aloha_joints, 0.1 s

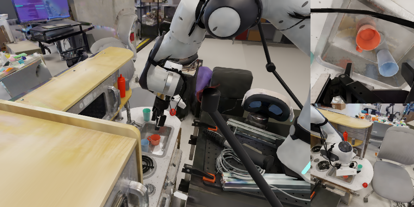R joints 8 55 -25 -108 79 151 -110, 571 -175 131, 20 14 -97, -51 86 2, 81. Camera 312 586 747, 28 -81 -52, -95 -32 0
[0.143, 0.958, -0.432, -1.889, 1.384, 2.627, -1.912, 0.92]

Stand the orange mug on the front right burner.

[0.138, 1.107, -0.427, -1.770, 1.338, 2.656, -1.827, 0.92]
